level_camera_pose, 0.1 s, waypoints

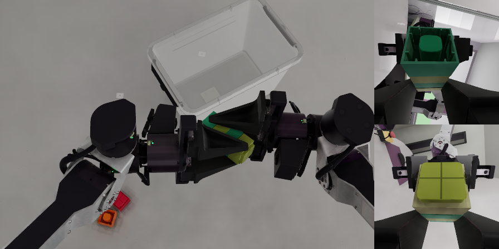R 43 617 266, -100 -6 4, 7 -98 19, 31. L 76 611 221, 100 7 4, 6 -98 19, 31. Camera 946, 0 92 40, 100 0 0
R511654317400494504507402519031 L519653305600507504506402519031

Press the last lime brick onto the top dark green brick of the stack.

R511654317400494505506402519000 L519653304600508505506402519000
